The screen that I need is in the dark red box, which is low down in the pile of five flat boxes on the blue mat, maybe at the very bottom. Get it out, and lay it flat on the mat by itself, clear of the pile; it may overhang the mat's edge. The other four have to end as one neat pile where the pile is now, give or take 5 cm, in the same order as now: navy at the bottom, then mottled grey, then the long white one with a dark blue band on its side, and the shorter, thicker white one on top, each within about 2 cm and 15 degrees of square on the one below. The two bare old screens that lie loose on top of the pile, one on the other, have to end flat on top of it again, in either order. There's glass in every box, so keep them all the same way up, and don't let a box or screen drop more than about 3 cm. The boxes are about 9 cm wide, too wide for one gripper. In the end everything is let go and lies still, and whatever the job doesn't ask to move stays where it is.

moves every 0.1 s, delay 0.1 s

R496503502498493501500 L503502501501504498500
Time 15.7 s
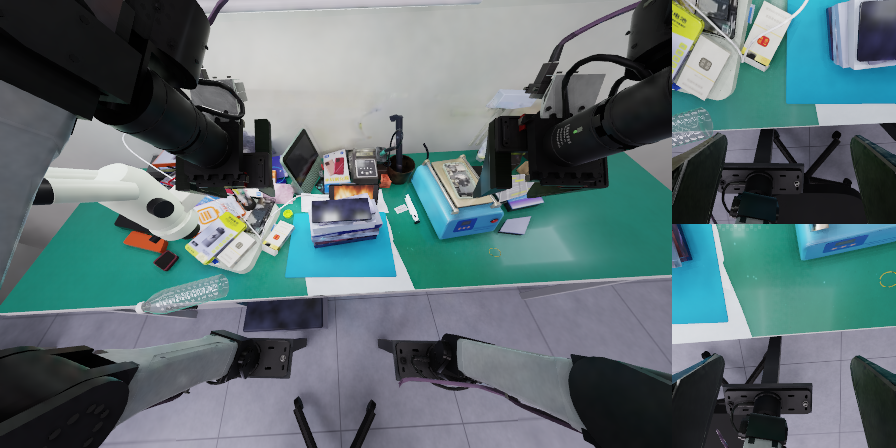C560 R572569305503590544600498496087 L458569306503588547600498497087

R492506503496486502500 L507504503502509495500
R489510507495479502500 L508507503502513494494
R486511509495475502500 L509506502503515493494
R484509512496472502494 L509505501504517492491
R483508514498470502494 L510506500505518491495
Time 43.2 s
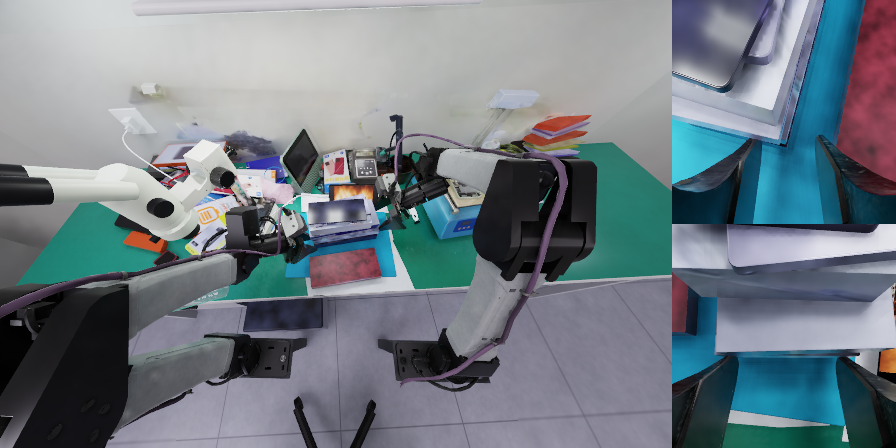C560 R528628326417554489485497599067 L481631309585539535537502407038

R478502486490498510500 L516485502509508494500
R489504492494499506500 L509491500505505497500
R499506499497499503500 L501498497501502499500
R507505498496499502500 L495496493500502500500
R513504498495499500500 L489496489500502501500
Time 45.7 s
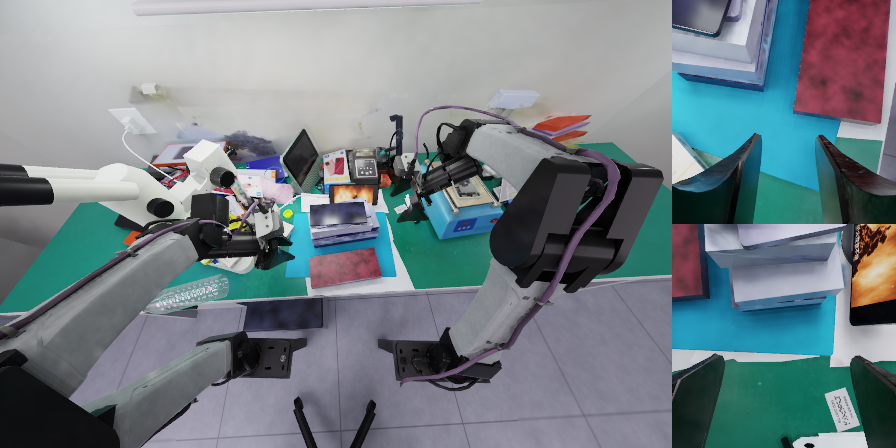C560 R540615328421562496495499600087 L469619299584550523527499404038

hold
hold
hold
hold
hold
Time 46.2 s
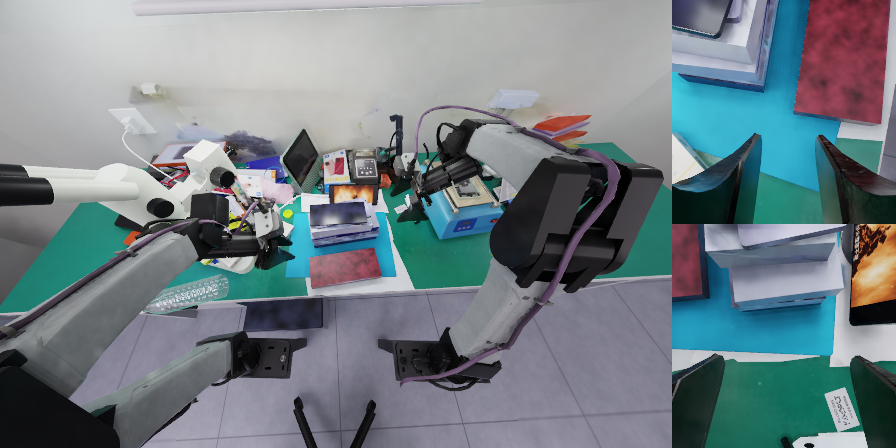C560 R540615328421562496495499600087 L469619299584550523527499404038

hold
hold
hold
hold
hold
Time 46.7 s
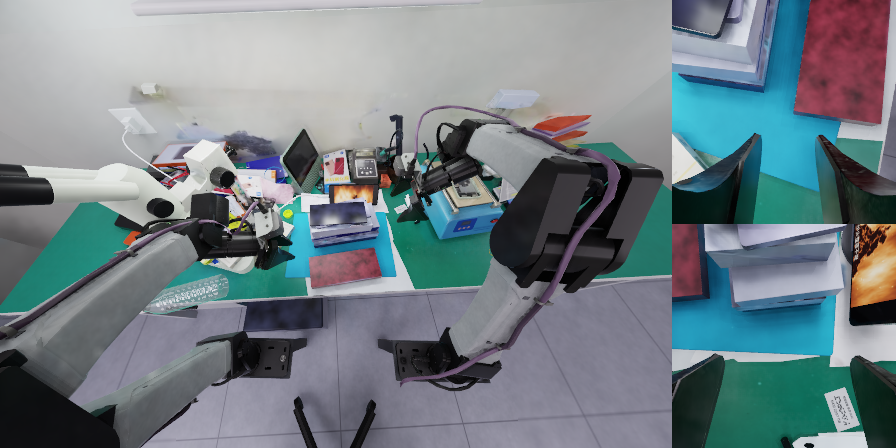C560 R540615328421562496495499600087 L469619299584550523527499404038

done
